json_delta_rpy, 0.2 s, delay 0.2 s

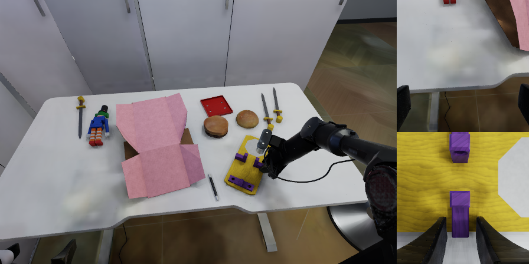R 323 -252 27, 19 30 -94, 85 -53 0, 26. L 92 288 155, 79 2 -61, 0 -100 -4, 100. Camera -15 -10 607, 65 -5 -76, -7 -100 0

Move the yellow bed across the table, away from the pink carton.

{"right": {"position": {"x": 0.0, "y": -0.7, "z": 8.1}, "grip": 0.00}}
